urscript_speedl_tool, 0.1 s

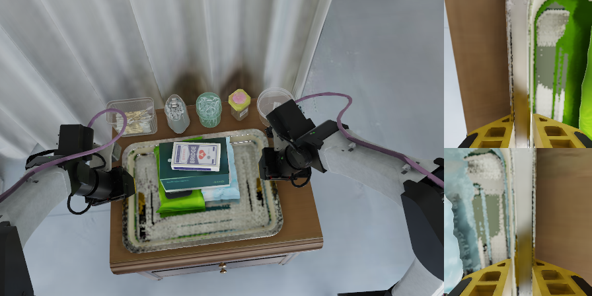R 96 814 301, -32 94 10, 94 31 10, 14. L -234 817 261, 33 93 17, 92 -36 14, 13. Camera 847, -2 91 41, 100 2 0

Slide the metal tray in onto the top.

speedl(in_tool([0.006, 0.007, 0.022, 0.00, 0.00, 0.00]), a=5) # right
rq_move(255) # right
speedl(in_tool([-0.004, -0.008, 0.022, 0.00, 0.00, 0.00]), a=5) # left
rq_move(255) # left
